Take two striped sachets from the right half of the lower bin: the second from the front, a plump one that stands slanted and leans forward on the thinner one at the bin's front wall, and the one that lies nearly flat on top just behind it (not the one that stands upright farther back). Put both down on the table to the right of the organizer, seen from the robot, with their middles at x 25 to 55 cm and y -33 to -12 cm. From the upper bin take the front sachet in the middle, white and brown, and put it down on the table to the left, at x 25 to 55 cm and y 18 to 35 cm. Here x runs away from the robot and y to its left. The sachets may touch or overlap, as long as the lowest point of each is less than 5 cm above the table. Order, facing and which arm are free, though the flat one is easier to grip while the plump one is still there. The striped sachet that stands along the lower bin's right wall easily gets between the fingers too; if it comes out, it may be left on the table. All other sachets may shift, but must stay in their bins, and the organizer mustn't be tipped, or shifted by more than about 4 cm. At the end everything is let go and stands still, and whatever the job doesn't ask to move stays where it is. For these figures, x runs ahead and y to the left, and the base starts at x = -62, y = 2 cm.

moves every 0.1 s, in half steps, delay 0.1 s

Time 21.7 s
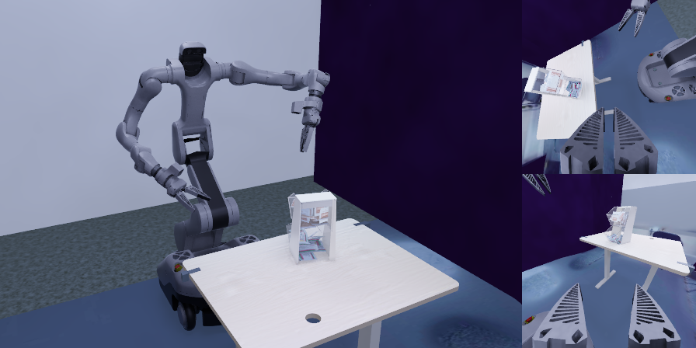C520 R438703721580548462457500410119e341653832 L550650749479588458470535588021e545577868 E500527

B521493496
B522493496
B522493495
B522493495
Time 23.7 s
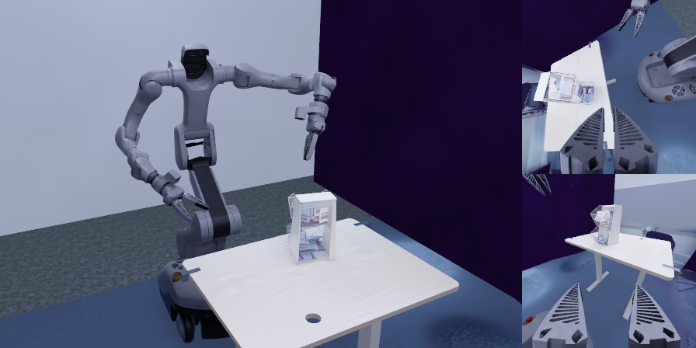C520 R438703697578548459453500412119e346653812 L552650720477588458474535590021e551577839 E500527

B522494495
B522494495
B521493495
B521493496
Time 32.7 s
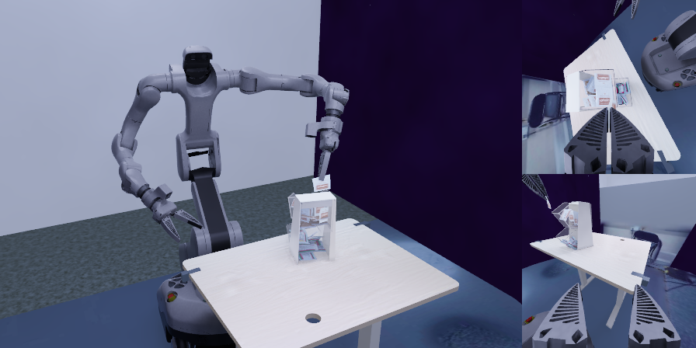C520 R435703653574548453446500416119e352653776 L565655671483586451493548587004e560572794 E500527

L578584525486508476500
L569604515486508476500
L559616509486508476500
L555620507486508476500
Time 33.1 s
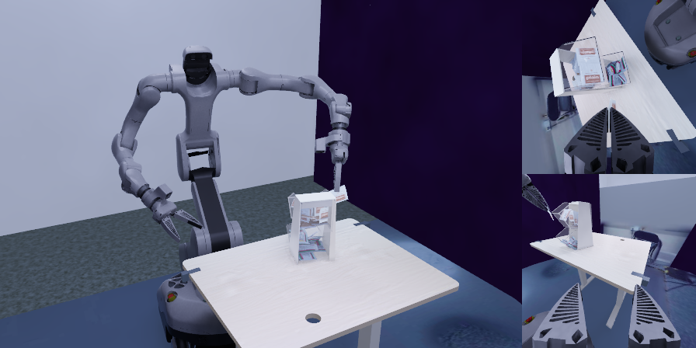C520 R435703653574548453446500416119e352653776 L580673672495580441507560580004e561576799 E500527

L553624507486510476500
L549626505485510477500
L541618504488510481500
L537610503490508481500
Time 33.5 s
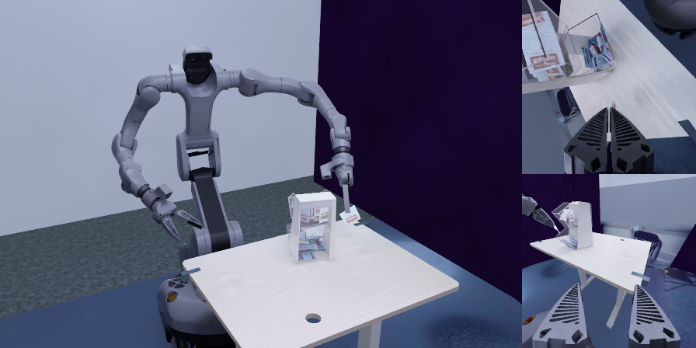C520 R435703653574548453446500416119e352653776 L592696672504573431523566571004e560585796 E500527

L521582501493504489500e489554477
L503562503e491542484
L495548509
L493532506
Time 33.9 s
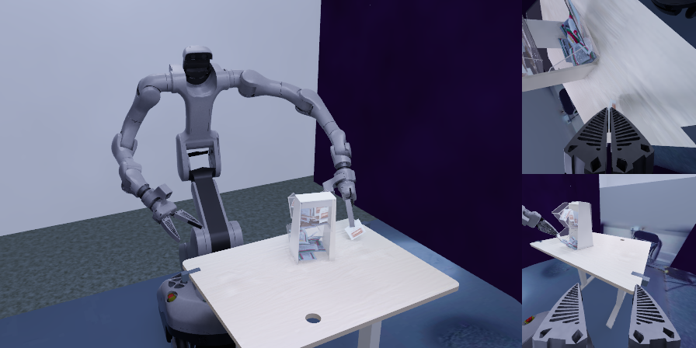C520 R435703653574548453446500416119e352653776 L595707672507570429527567569004e559593792 E500527

L497516503
L497512503
L497510503
L498510506
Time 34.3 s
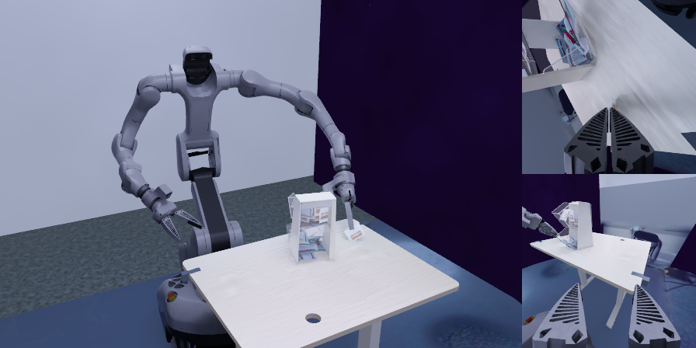C520 R435703653574548453446500416119e352653776 L594709671506569428527568568004e558594791 E500527

L498510506
L498510506
L498508506
L498508506
L498508506
L498508506
L498508506
L498508506
L498508506
L497506508503500499514
L497506508503500499508
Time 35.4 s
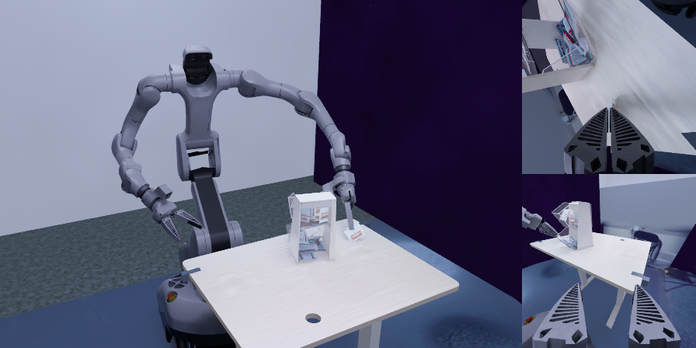C520 R435703653574548453446500416119e352653776 L594709672506570429528567569009e558594791 E500527

L500500506502500501526
L502494505500500500522
L503468516501508492515
L499442525499516485506
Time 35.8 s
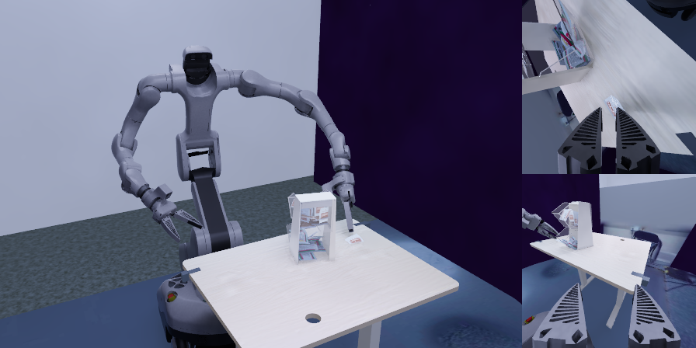C520 R435703653574548453446500416119e352653776 L594709674506571430529566569033e559593793 E500527

L484432526499520478500
L467434520500522477500
L439446509499524474500
L416454503498526471500
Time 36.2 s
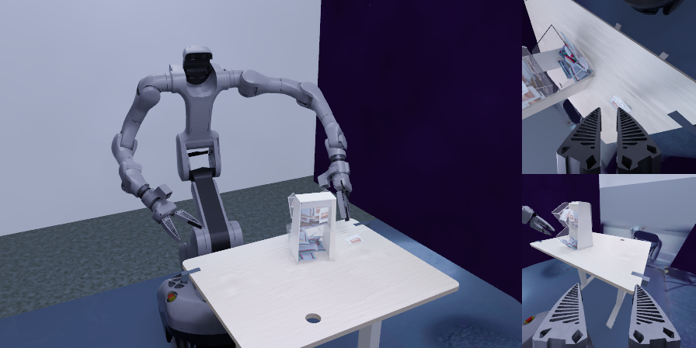C520 R435703653574548453446500416119e352653775 L586698679506570429552558562036e560585803 E500527

L404462501500528472500
L406466500500528472500
L389512519509530471500
L372534523511534470500e494518517
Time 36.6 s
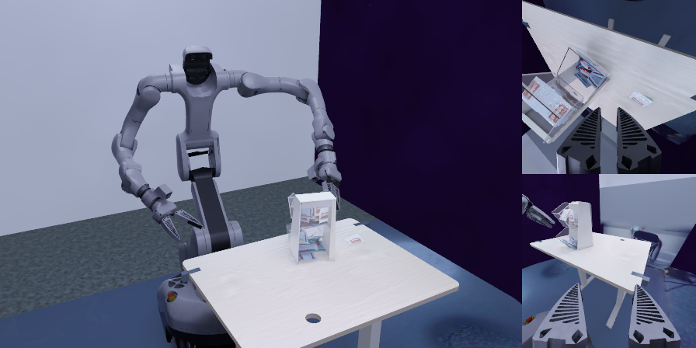C520 R435703653574548453446500416119e352653775 L569689676507568427574545549036e559583809 E500527

L389514493505530474500
L405510480505528476500
L411500463500528477500
L420498456498528476500
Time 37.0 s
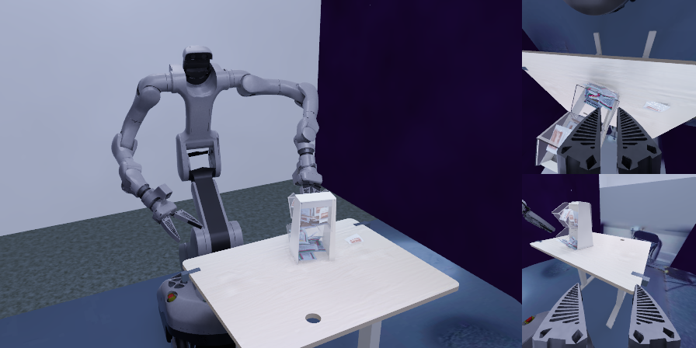C520 R435703653574548453446500416119e352653775 L553691674506569428589529535036e559588809 E500527

L432510454500522483500
L444514450499516487500e491564467
L465512457499512491500e490556475
L468522476501508496500
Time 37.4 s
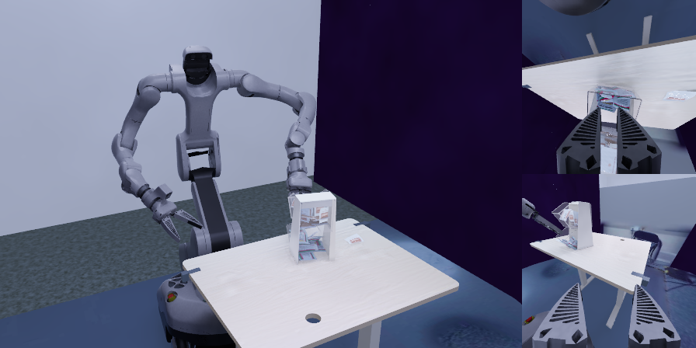C520 R435703653574548453446500416119e352653775 L541695665505569428597516521036e558599803 E500527

L482510485
L491496490
L500492496
L501494496
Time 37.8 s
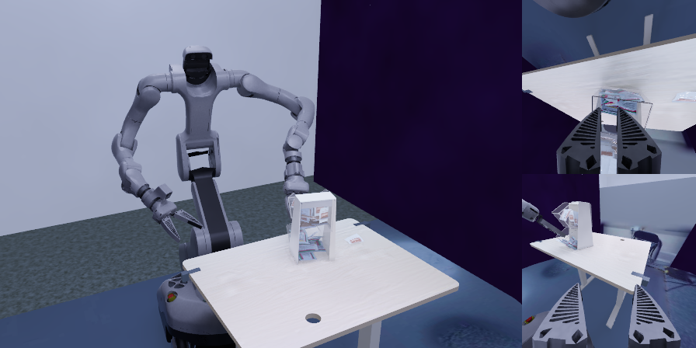C520 R435703653574548453446500416119e352653775 L539697663504569428597515520036e557603801 E500527

L501494496
L499494497
L499496497
L499496497
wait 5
L504508484497500501500
L507518470
L507532453496502505500
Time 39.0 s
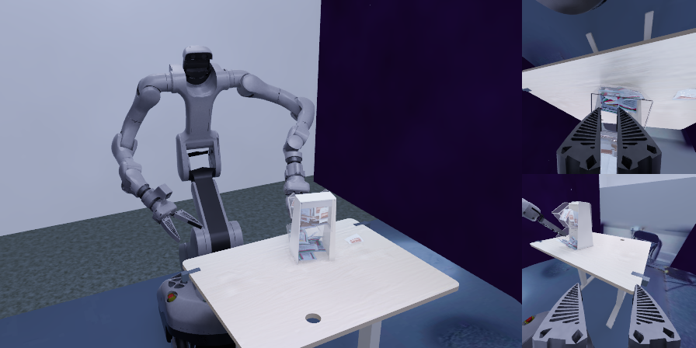C520 R435703653574548453446500416119e352653775 L540697661504568427597515519036e556604799 E500527

L507536441495504507500
L507536441496502505500
L504532444496502505500
L500524460
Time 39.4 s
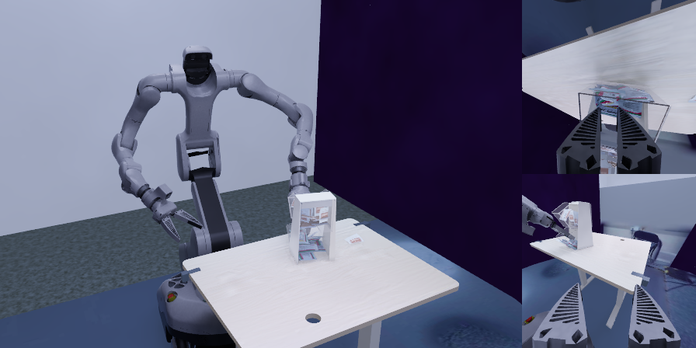C520 R435703653574548453446500416119e352653775 L543704651501566425597518517036e554609792 E500527

L499516474501502503500
L498510482503510492511
L496508488502518482511
L496502492501514485509
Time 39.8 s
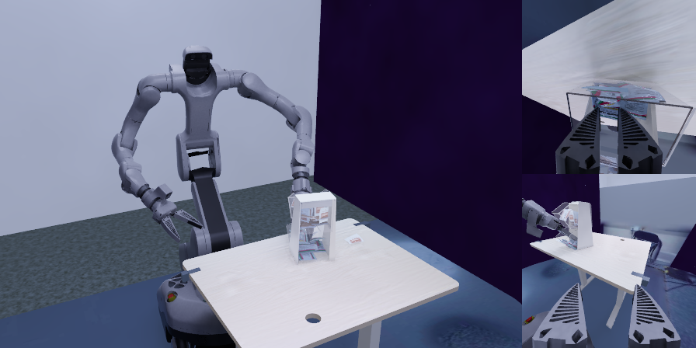C520 R435703653574548453446500416119e352653775 L543707645500566425599513511045e552611786 E500527

L498502495503506492505
L499510497504504495500
L499518497503504497500
L499524497505506498500
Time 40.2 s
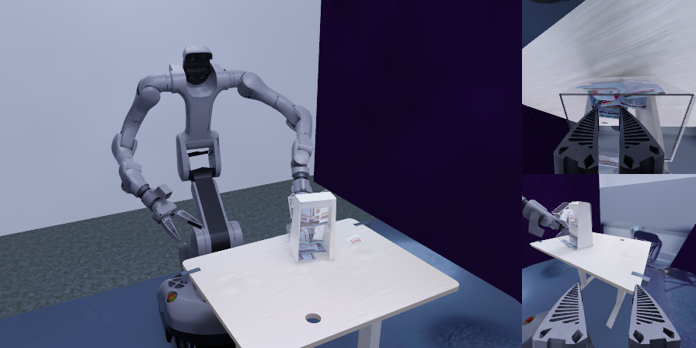C520 R435703653574548453446500416119e352653775 L543707644500567426599508508048e552610784 E500527

L498526495508506496500
L497518497505508493500
L496514499502510490500
L497512503502506494500
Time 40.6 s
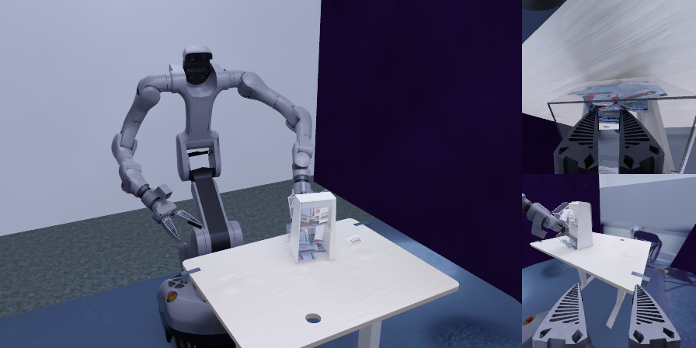C520 R435703653574548453446500416119e352653775 L543710643500569427600504503048e551610781 E500527

L498510506
L498510506
L496510505
L496510505
L496510505
L498508506
L498508506
L498506506
L499506504
L499504504
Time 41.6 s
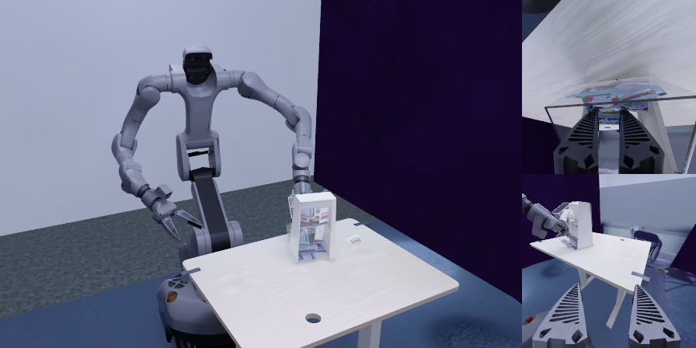C520 R435703653574548453446500416119e352653775 L543710643499569428600502501049e551610780 E500527

L499504504
L499504504
L499504504
L499504502
L499504502
L499504504
L499504502
L499504502
L499504502
L499504502500500500495
L499504502500500500495
L499504502500500500494
L499502502500500500494
L501502503500500500494
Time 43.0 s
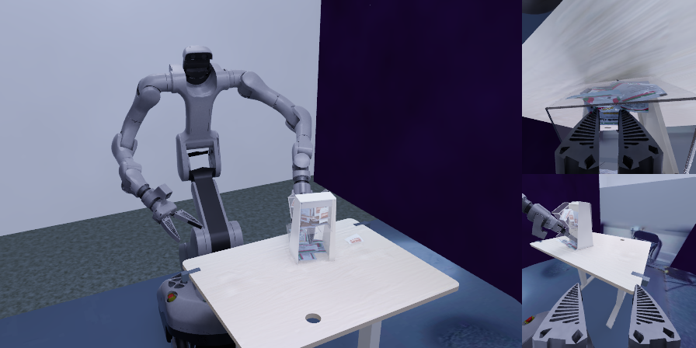C520 R435703653574548453446500416119e352653775 L543711643499569428600502501043e551610780 E500527

L501502503500498500494
L501502503500498500495
L499502502500500500495
L499502502500500500507
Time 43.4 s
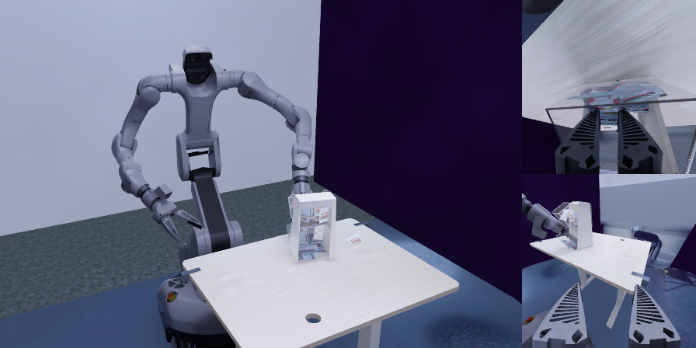C520 R435703653574548453446500416119e352653775 L543711643500569428600502501042e551610780 E500527

hold
hold
hold
L501492503498500499500
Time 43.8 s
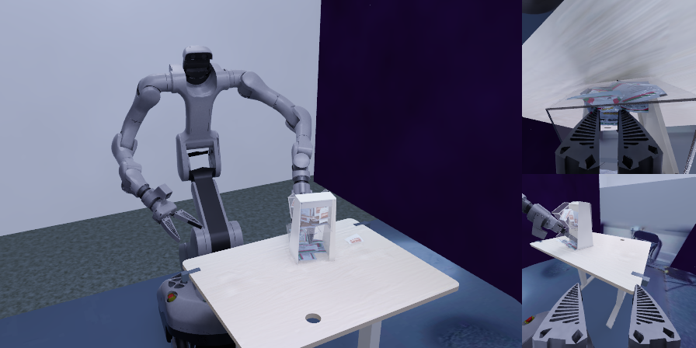C520 R435703653574548453446500416119e352653775 L543711643500569428600502501042e551610781 E500527

L500484504494500500500
L501470503488498498500
L504456501484498498500
L501450513484500498500
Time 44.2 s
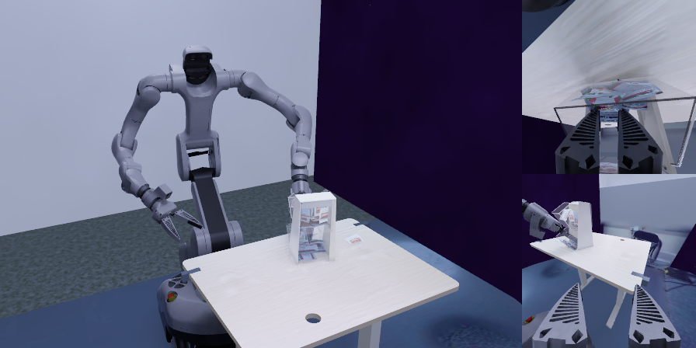C520 R435703653574548453446500416119e352653775 L542707644500565424600501501042e552610786 E500527

L501452526488498498500
L496454545494498500500
L493454559
L496454569
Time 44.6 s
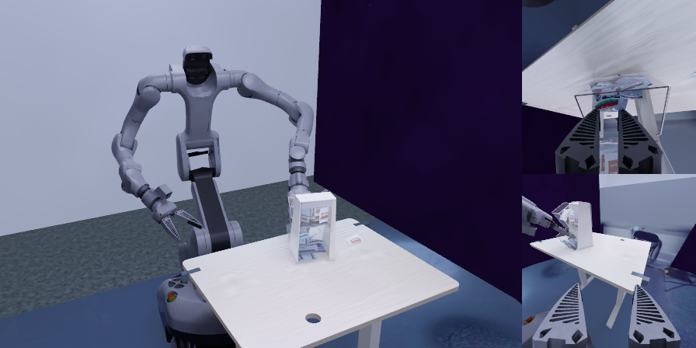C520 R435703653574548453446500416119e352653775 L541699651501561421600500501042e555606794 E500527

L496454569
L497462554
L500472540
L502480518
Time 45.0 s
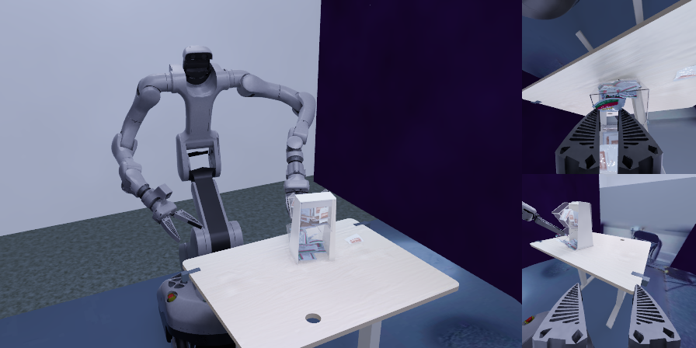C520 R435703653574548453446500416119e352653775 L539693664500561421600500501042e558598804 E500527

L504486501
L503486492
L503486492
L503488492
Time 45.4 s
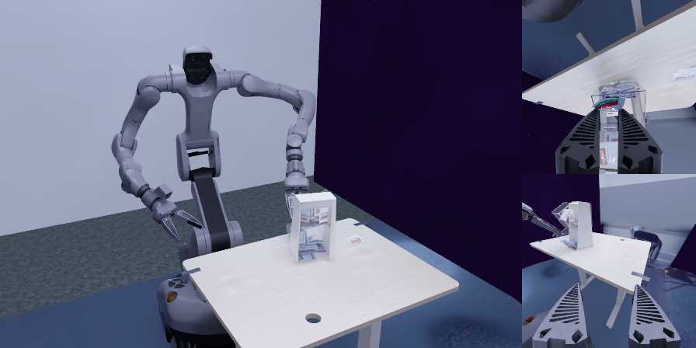C520 R435703653574548453446500416119e352653775 L539692666501561421600500501042e558596806 E500527

L502492494
L501496496
hold
hold
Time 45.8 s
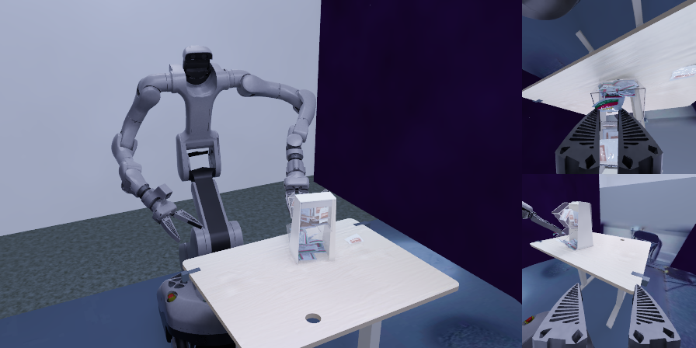C520 R435703653574548453446500416119e352653775 L539691665501560420600500501042e558595806 E500527

hold
L484496515
L467492532502502501500
L439496539506502502500
L421498535506502500500
L396510504506504502500
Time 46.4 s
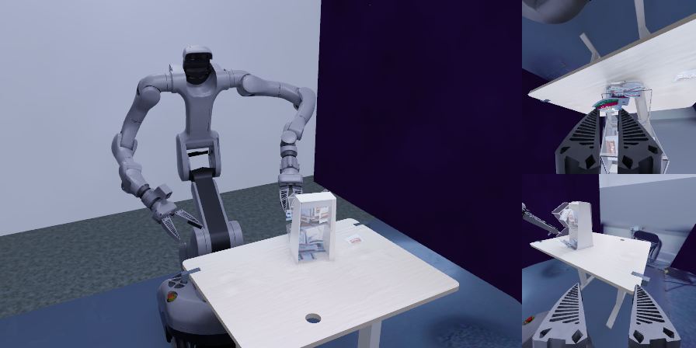C520 R435703653574548453446500416119e352653775 L529689672501562422600500501042e558596806 E500527

L383520476506504502500
L383520446503504503500e472604438
L396516430501506503500e463600427
L417526418
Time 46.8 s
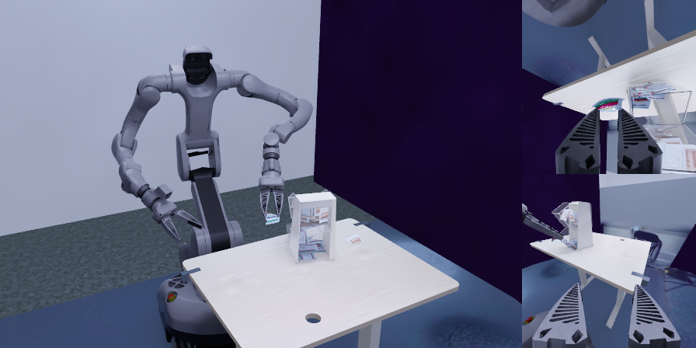C520 R435703653574548453446500416119e352653775 L511693665499564424600501500042e555608798 E500527

L430526408
L437520398500502500500
L440520397
L442520398
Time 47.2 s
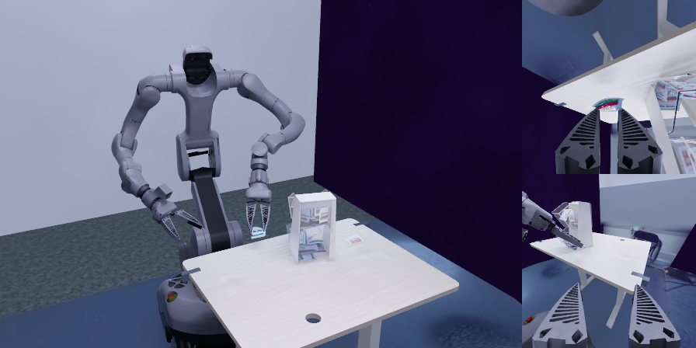C520 R435703653574548453446500416119e352653775 L497700645498566424600502499041e543621779 E500527

L439522399501502503500
L439520399
L439518399
L441520406
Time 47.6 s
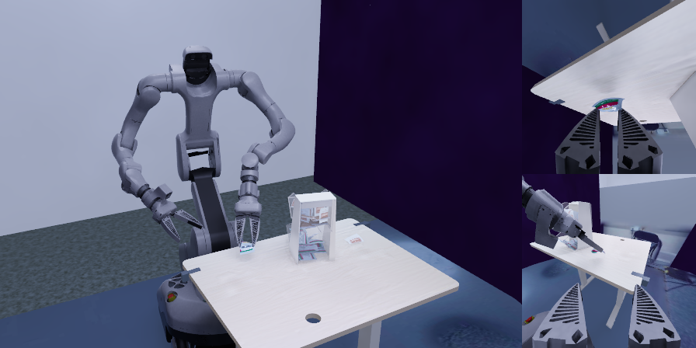C520 R435703653574548453446500416119e352653775 L487706628497566425600503499041e532623763 E500527

L445520412
L466522441
L483524466
L495524485
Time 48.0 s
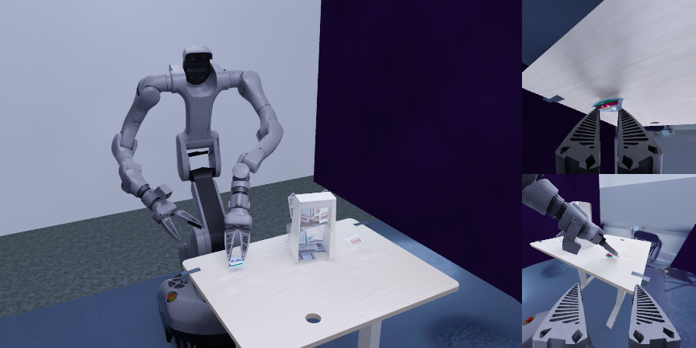C520 R435703653574548453446500416119e352653775 L479711614497566425600503498041e519621749 E500527

L495518490
L498510493
L497502497
hold
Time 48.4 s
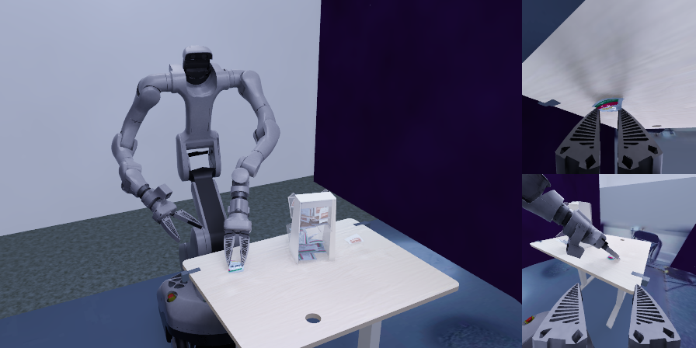C520 R435703653574548453446500416119e352653775 L479714613497566425600504499041e515620747 E500527

hold
L498500499501502498515
L498500499501502498515
L500500500501502498509
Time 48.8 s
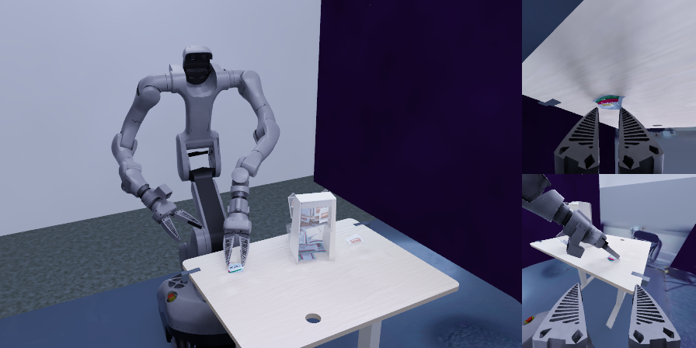C520 R435703653574548453446500416119e352653775 L479714613496566425600503498053e515620747 E500527

hold
hold
hold
L502484507
L502468511
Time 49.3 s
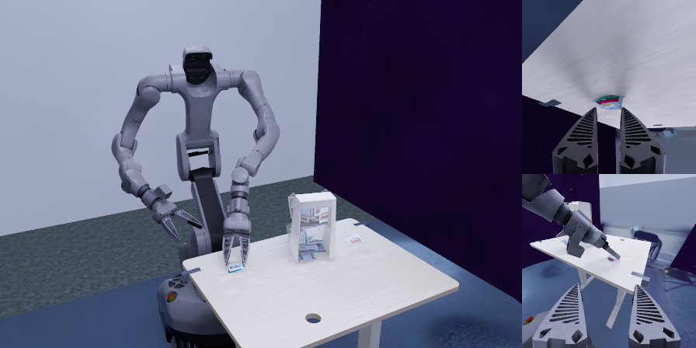C520 R435703653574548453446500416119e352653775 L479713613496566425600502497054e516620748 E500527

L508452524
L514444537
L543454569504494506500
L567470597505492508500
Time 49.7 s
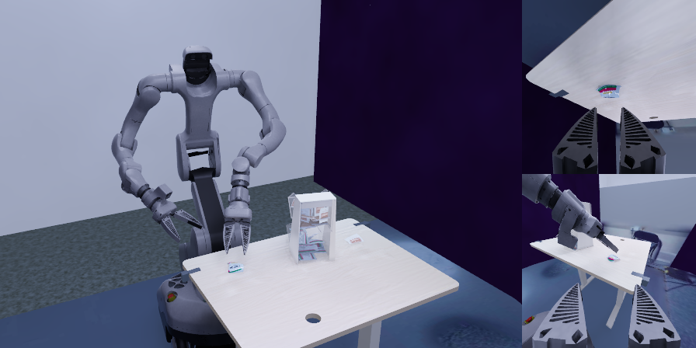C520 R435703653574548453446500416119e352653775 L481701620496566425600505499054e527620756 E500527

L582484613506492507500
L582488618508492507500
L584488618508492507500
L584488618508490507500
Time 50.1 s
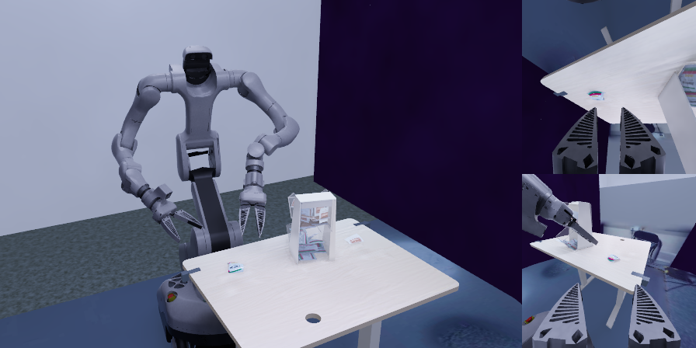C520 R435703653574548453446500416119e352653775 L495696639496568427599510504054e541621773 E500527

L584488618509490505500
L583486616507492505500
L594488597509488510500
L603494579512486515500
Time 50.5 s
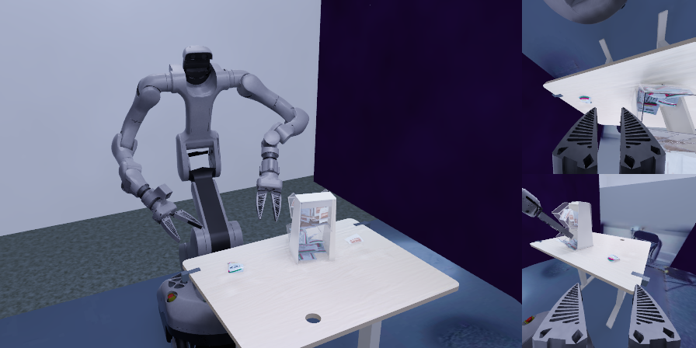C520 R435703653574548453446500416119e352653775 L511691660496571430598516511054e552613793 E500527

L618496544513480517495
L630502522516476521495
L602508489510484514494
L573514465504492506500
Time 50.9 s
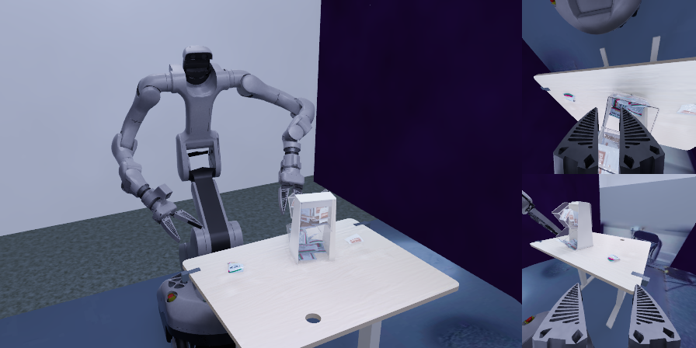C520 R435703653574548453446500416119e352653775 L534691668495577436593527525049e557603801 E500527

L535518464
L519510466
L505504481
L499498491
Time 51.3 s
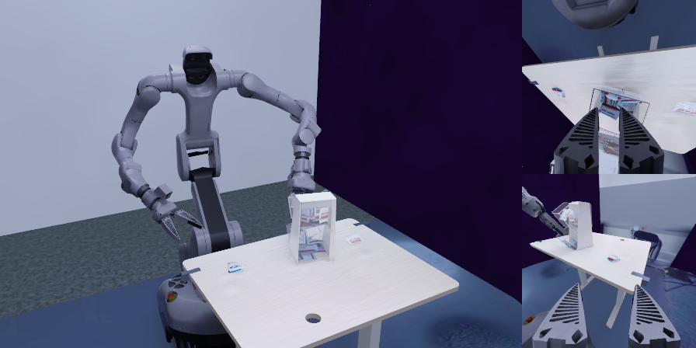C520 R435703653574548453446500416119e352653775 L541694662495578437592528528047e556604796 E500527

hold
hold
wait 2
L503518492503500499500
L506534485506500500500
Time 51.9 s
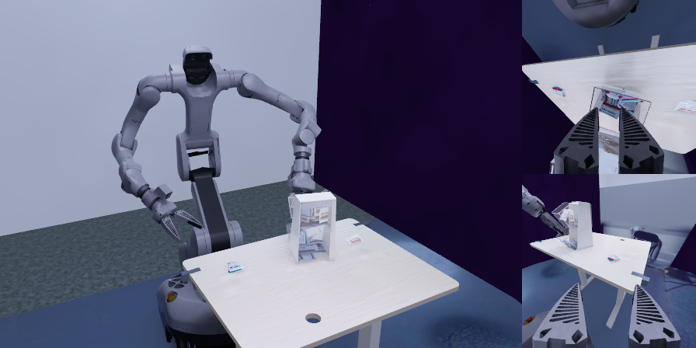C520 R435703653574548453446500416119e352653775 L542695661495578437592528528047e556605794 E500527

L503544474508500503500
L506548466508500503500
L500540472509500503500
L494530481508500503500
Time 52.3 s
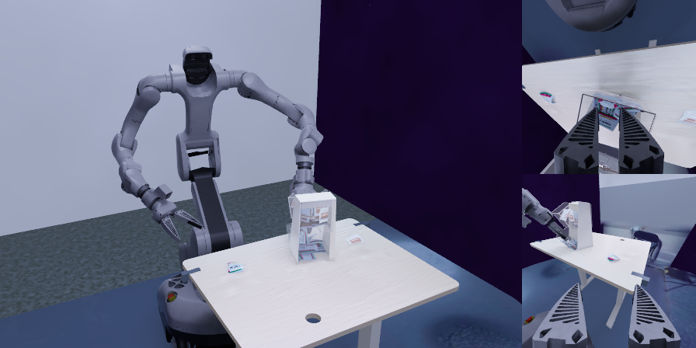C520 R435703653574548453446500416119e352653775 L543707658495582444592526530047e553608785 E500527

L493522485506500502500
L495520492
L491512495504500501492
L488506498502500501492
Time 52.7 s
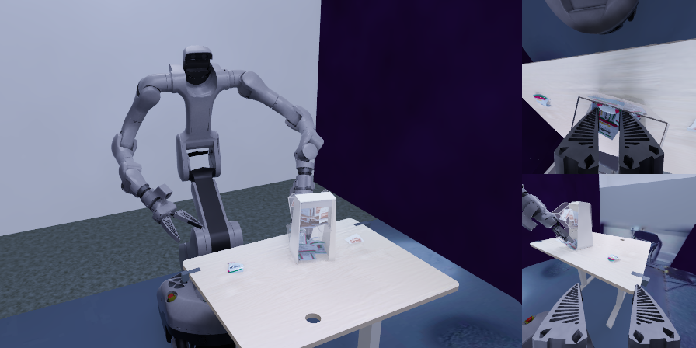C520 R435703653574548453446500416119e352653775 L542710656494584446591526531045e551609780 E500527

L491492490492502499491
L493482485483502500494
L497482484483502500491
L495484485483502500494
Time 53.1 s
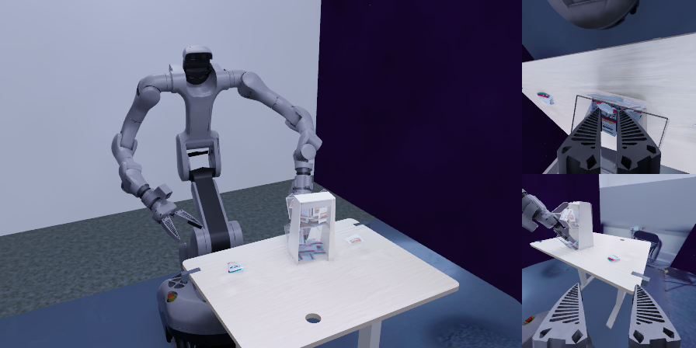C520 R435703653574548453446500416119e352653775 L541709653494580440592528527031e551610782 E500527

L493484485485500501490
L495490490489500500493
L492494493493502502491
L491494495493502502494
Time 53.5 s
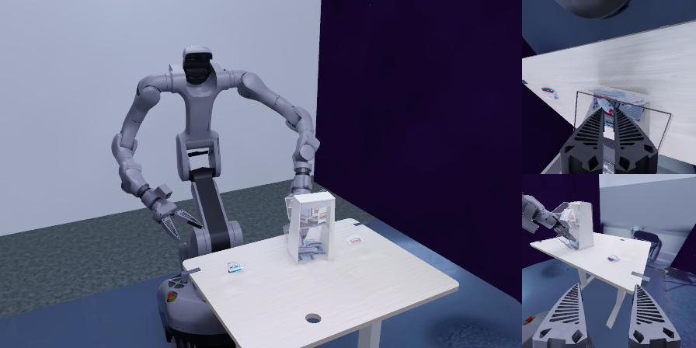C520 R435703653574548453446500416119e352653775 L540707651493575434592530525020e552611785 E500527

L495494496
L499496497
L499496497
L499496497
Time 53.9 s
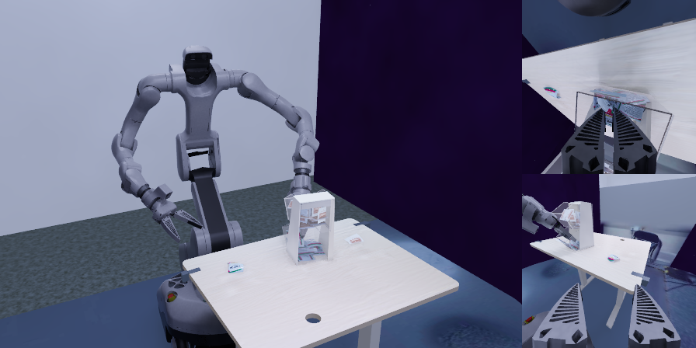C520 R435703653574548453446500416119e352653775 L539706650492573433592531523016e552612786 E500527

L501496498
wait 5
L496496494
L489492490
L490496492502500501495
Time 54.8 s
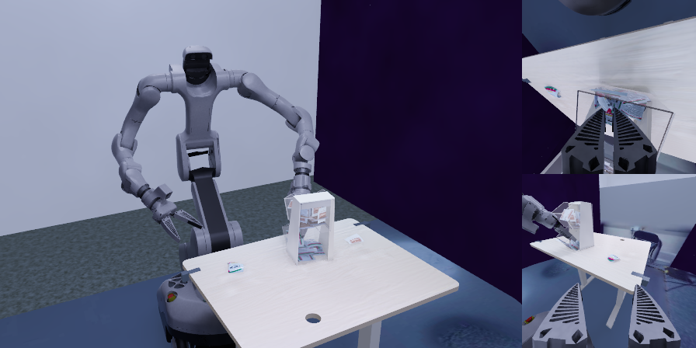C520 R435703653574548453446500416119e352653775 L539706650493573432592531523016e552612786 E500527

L490500498502500501495
L491502501502500501494
L491502501499500502495
L491502501499502502495
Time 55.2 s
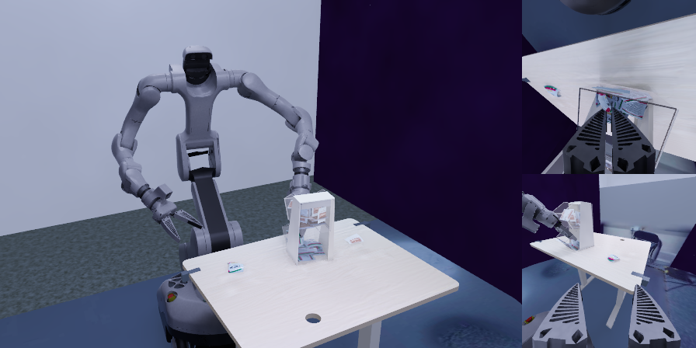C520 R435703653574548453446500416119e352653775 L539705649493573432592530524009e551612785 E500527

L493502502501502503495
L497502501502500501495
L497502501500500500495
L496502500500500500495
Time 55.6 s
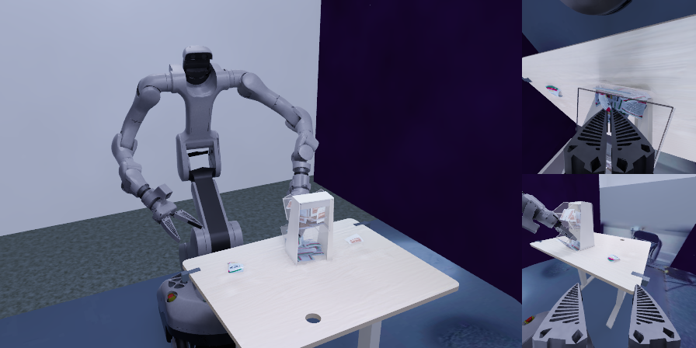C520 R435703653574548453446500416119e352653775 L538705649493573432592531523006e551612785 E500527

L497502501500500500495
L497502501500500500506
hold
hold
hold
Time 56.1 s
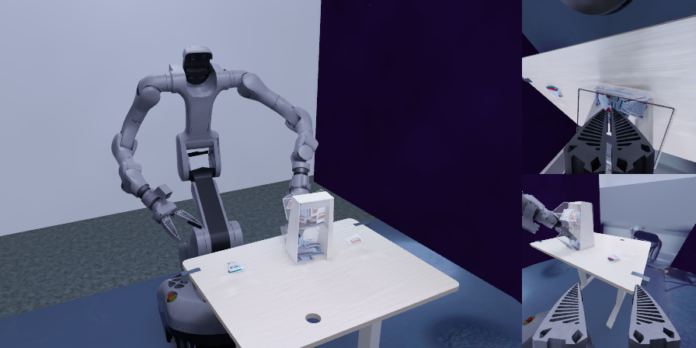C520 R435703653574548453446500416119e352653775 L538705649492573432592531523006e551612786 E500527

L502494501
L503488503498500499500
L507480505494500498500
L509474505492500497500
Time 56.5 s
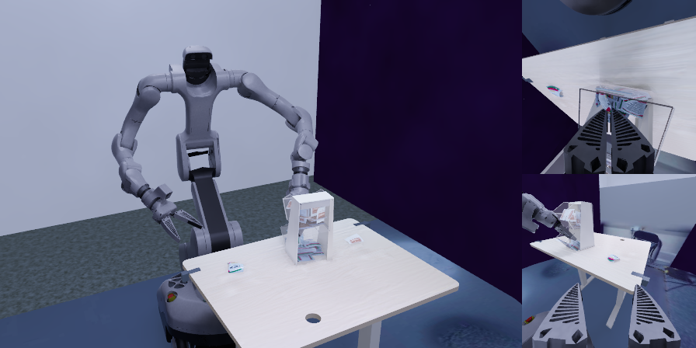C520 R435703653574548453446500416119e352653775 L538703650493572431593531522006e552611787 E500527

L509478505
L509482505496500499500
L508488501
L506494500
